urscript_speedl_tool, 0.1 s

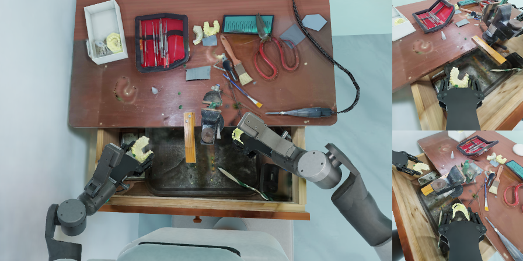R -8 920 136, -59 69 41, 56 -2 83, 45. L -291 954 99, 42 63 65, 84 1 -55, 57. Camera 952, -14 98 16, 99 14 0

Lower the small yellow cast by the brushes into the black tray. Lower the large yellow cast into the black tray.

speedl(in_tool([-0.156, -0.022, 0.145, -0.22, 0.18, 0.22]), a=5) # right
rq_move(113) # right
speedl(in_tool([-0.076, 0.029, 0.163, 0.10, -0.27, -0.04]), a=5) # left
rq_move(95) # left
